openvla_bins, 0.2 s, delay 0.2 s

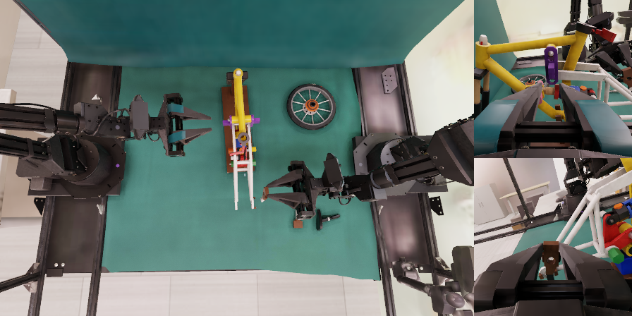R 89 86 636, -100 4 -6, -6 -87 48, 19. L -74 -84 598, 100 -6 0, 6 100 -8, 21. Camera 793, 2 -22 -97

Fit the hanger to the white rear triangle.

129 134 133 147 131 128 0 128 128 128 128 128 128 87
